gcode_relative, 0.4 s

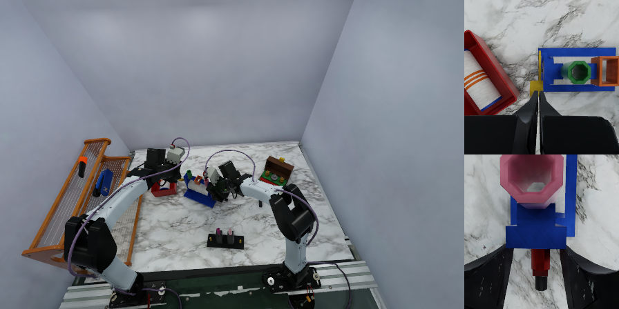R 365 -12 76, 31 64 -70, 89 -45 -2, 54. L 431 159 163, 64 -35 -69, -47 -88 1, 0. Camera -111 -68 879, 67 -4 -74, -8 -100 -2

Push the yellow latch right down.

T1 G91 G1 X-9.0 Y-18.7 Z36.1 A-0.6 B1.0 C-1.3 S53.6
T2 G91 G1 X-7.3 Y5.6 Z-21.7 A0.3 B-0.1 C0.1 S0.0
